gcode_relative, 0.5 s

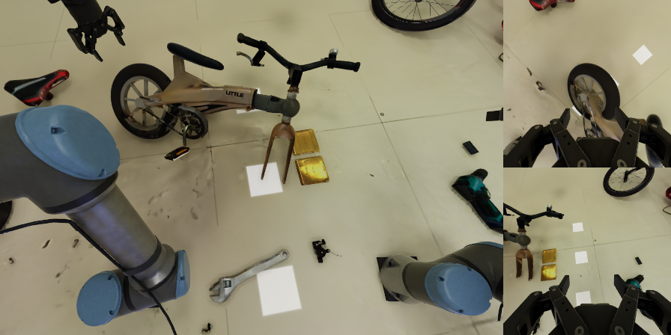R 373 -506 430, 49 1 -87, 2 -100 0, 87. L 711 520 327, -1 6 -100, 82 -57 -4, 88. Camera 104 81 814, 37 -2 -93, -2 -100 1

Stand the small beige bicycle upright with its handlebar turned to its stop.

T2 G91 G1 X52.2 Y-41.3 Z-72.7 A4.9 B3.0 C9.6 S87.6
